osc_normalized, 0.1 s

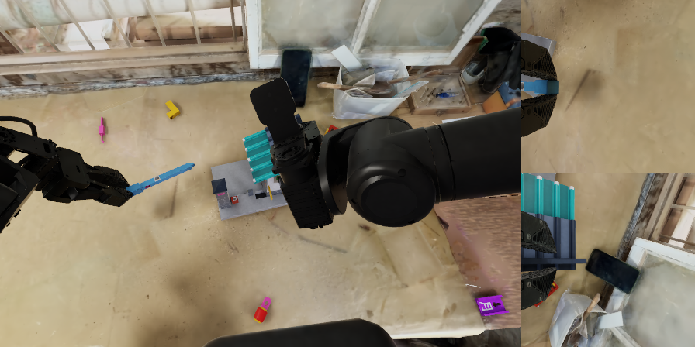R 466 -75 228, 74 -12 -67, 17 -92 34, 19. L 402 284 128, 10 -42 -90, 89 44 -11, 18. Camera 164 16 718, 40 -3 -91, -7 -100 0

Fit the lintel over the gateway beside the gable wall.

[0.000, 0.000, 0.000, 0.000, 0.000, 0.000, 0.60, -0.043, -0.036, 0.001, -0.023, -0.039, -0.101, 0.95]
